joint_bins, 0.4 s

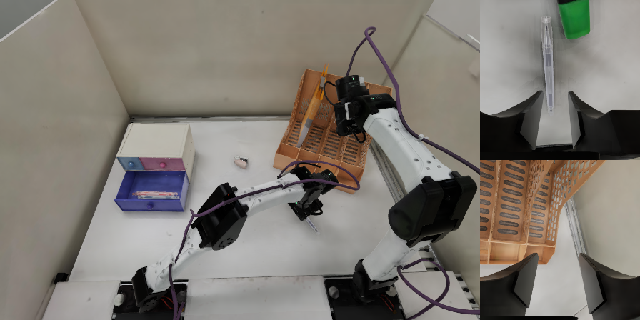R joints 9 98 101 -54 38 0, 416 -344 263, 58 -53 -61, -26 -84 48, 54. L joints -64 143 128 -60 -11 -93, 241 -191 33, 29 -16 -94, 46 -84 28, 36. Camera -124 53 795, 62 -2 -78, -3 -100 0

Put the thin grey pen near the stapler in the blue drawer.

128 128 128 128 128 128 150 128 127 127 129 127 128 99
